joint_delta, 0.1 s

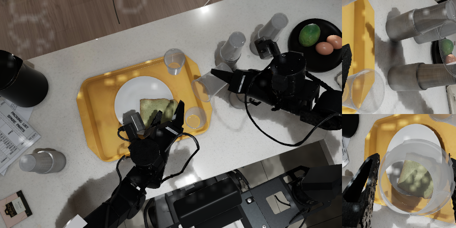R joints 30 76 -68 9 -3 47, 374 -164 274, 71 43 -55, -9 -72 -69, 51. L joints -56 99 -59 -31 22 -47, 352 -18 222, 72 -58 -37, -11 -62 77, 85. Camera 239 30 865, 16 -7 -99, -40 -92 0

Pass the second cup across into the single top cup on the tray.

R513525519435523583498 L518472504500487421501
